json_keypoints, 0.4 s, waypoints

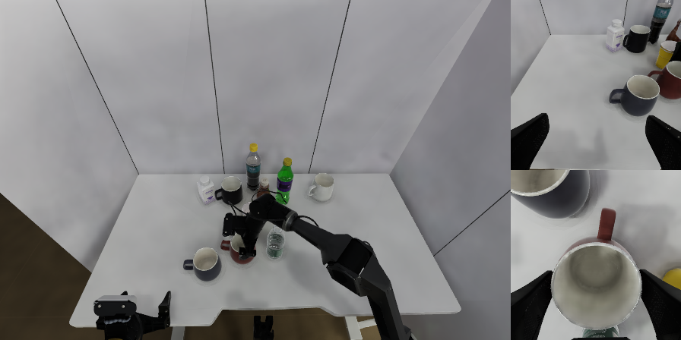R 309 76 79, -1 28 -96, 100 -2 -2, 87. L 112 308 196, 86 -2 -52, -3 -100 0, 100. Camera -96 57 845, 70 -3 -71, -3 -100 1
{"right": {"points": [310.5, 42.6, 194.1, 255.5, 77.1, 79.7, 362.9, 75.3, 78.0]}, "left": {"points": [8.9, 310.9, 258.0, 110.1, 248.5, 195.9, 113.1, 368.3, 195.9]}}

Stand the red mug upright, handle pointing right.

{"right": {"points": [308.7, 40.5, 216.9, 278.7, 78.9, 102.4, 344.6, 77.2, 103.6]}, "left": {"points": [8.9, 310.9, 258.0, 110.1, 248.4, 196.0, 113.1, 368.2, 196.0]}}
